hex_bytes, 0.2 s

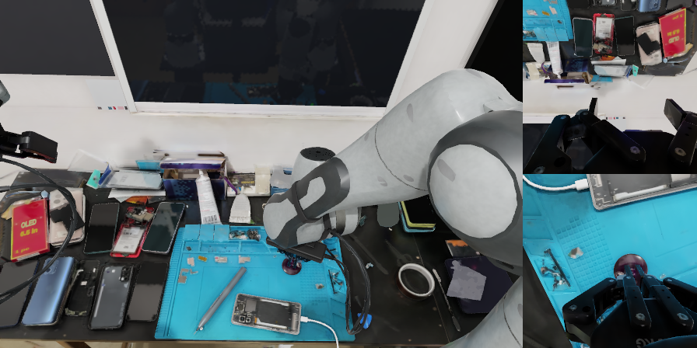R 98 800 410, -7 98 -17, -93 0 37, 9. L -393 428 411, -1 87 49, -100 -2 1, 88. Camera 827, 2 75 66, 100 -2 0

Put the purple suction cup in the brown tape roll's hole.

81578B700800800800FFF800800800800800800000
